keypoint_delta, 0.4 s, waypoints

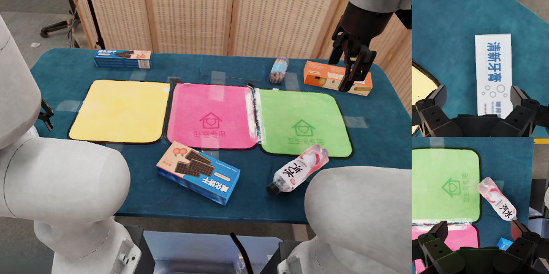R 293 360 475, 2 100 1, -5 1 -100, 85. L -466 591 479, 13 98 -18, -83 1 -55, 85. Camera 664, 2 77 63, 100 -2 0

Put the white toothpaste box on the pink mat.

L477502507498498496500500492
